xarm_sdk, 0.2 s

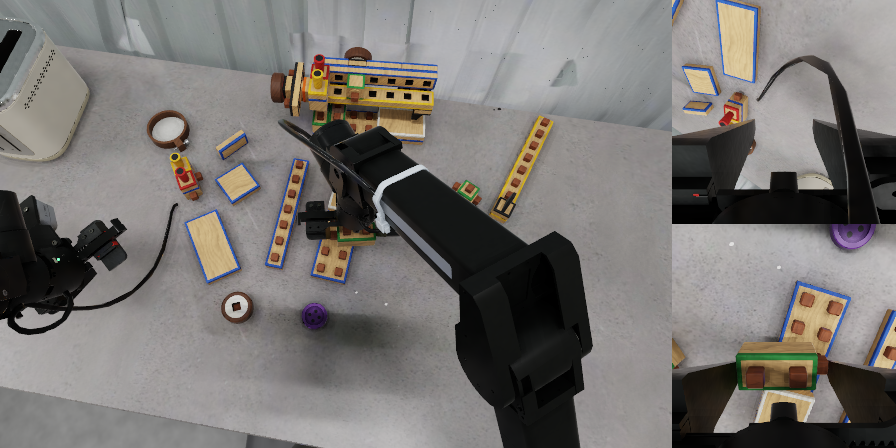R 387 -10 87, 2 1 -100, -13 99 1, 74. L 281 333 179, 41 -1 -91, -60 75 -28, 50. Camera 134 1 757, 37 3 -93, 8 -100 0
right.set_servo_cartesian([387.4, -9.6, 86.9, 179.4, 1.5, -172.6])
right.set_gripper_position(683)
left.set_servo_cartesian([280.8, 332.9, 179.0, -163.1, 17.3, -136.3])
left.set_gripper_position(459)

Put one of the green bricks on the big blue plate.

right.set_servo_cartesian([374.4, 25.0, 72.9, 179.4, 0.3, -189.0])
right.set_gripper_position(311)
left.set_servo_cartesian([281.0, 332.8, 179.1, -163.1, 17.3, -136.3])
left.set_gripper_position(465)
